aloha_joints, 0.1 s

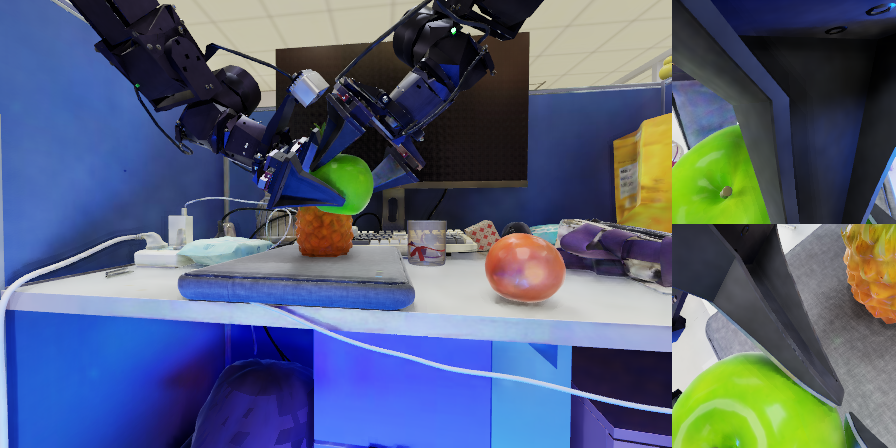R joints 30 93 68 -21 -27 1, 348 -23 148, 30 69 -65, 68 -64 -36, 77. L joints -27 105 67 -2 52 64, 347 -20 140, 6 -92 -40, -89 13 -43, 88. Camera -30 -18 99, 100 1 -2, 1 -100 0
[-0.480, 1.837, 1.172, -0.039, 0.900, 1.112, 1.00, 0.523, 1.622, 1.185, -0.360, -0.470, 0.017, 0.88]

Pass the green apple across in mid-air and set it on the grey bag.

[-0.480, 1.837, 1.172, -0.039, 0.900, 1.112, 0.97, 0.523, 1.622, 1.185, -0.360, -0.470, 0.017, 0.71]
